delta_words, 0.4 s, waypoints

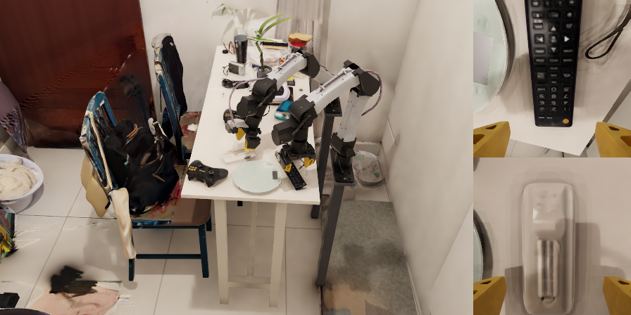R 18 1134 1427, -36 92 -16, -39 0 92, 71. L 214 1109 1257, 1 100 0, 96 -1 29, 63. Camera 1203, 0 65 76, 100 1 0

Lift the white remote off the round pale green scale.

R right 3 down 15 near 6 tipaway 0 close 1 L down 16 near 1 tipaway 0 close 1
